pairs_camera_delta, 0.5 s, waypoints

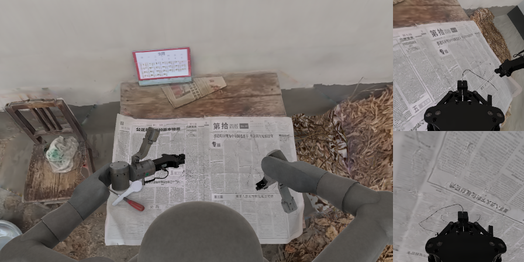R 270 217 1269, 1 44 90, -90 40 -18, 1. L -54 96 1199, 75 -20 63, 66 23 -72, 1. Camera 1293, -1 -44 -90

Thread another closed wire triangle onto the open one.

R: position x=-81 y=-3 z=-60 rotation rx=+10.2 ry=-9.8 rz=+12.3 grip=-1 | L: position x=+0 y=+0 z=+0 grip=-1
